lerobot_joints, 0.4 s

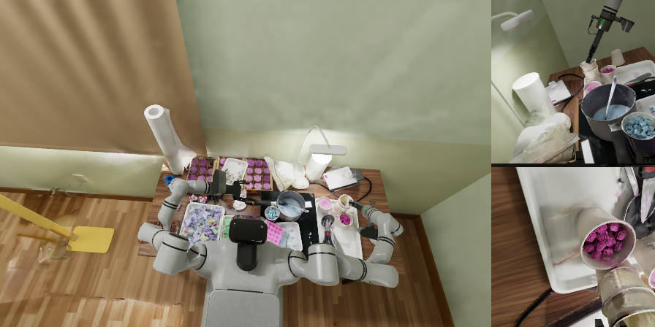R joints -1 78 -76 -63 -97 -55 -29, 383 -527 136, 63 7 -78, 15 97 20, 17. L joints -22 -101 89 99 96 74 -111, 352 21 255, 24 -82 -52, -94 -6 -35, 65. Camera -171 5 1347, 53 2 -85, 6 -100 1
{"right_j1.pos": -0.6, "right_j2.pos": 77.5, "right_j3.pos": -76.0, "right_j4.pos": -63.4, "right_j5.pos": -97.3, "right_j6.pos": -55.3, "right_j7.pos": -28.5, "right_grip.pos": 26, "left_j1.pos": -22.3, "left_j2.pos": -100.8, "left_j3.pos": 89.0, "left_j4.pos": 98.8, "left_j5.pos": 96.2, "left_j6.pos": 74.1, "left_j7.pos": -110.9, "left_grip.pos": 99}

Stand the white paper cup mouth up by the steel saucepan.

{"right_j1.pos": -0.8, "right_j2.pos": 77.1, "right_j3.pos": -75.6, "right_j4.pos": -63.8, "right_j5.pos": -96.9, "right_j6.pos": -56.1, "right_j7.pos": -28.3, "right_grip.pos": 30, "left_j1.pos": -22.3, "left_j2.pos": -100.8, "left_j3.pos": 89.0, "left_j4.pos": 98.8, "left_j5.pos": 96.2, "left_j6.pos": 74.1, "left_j7.pos": -110.9, "left_grip.pos": 100}
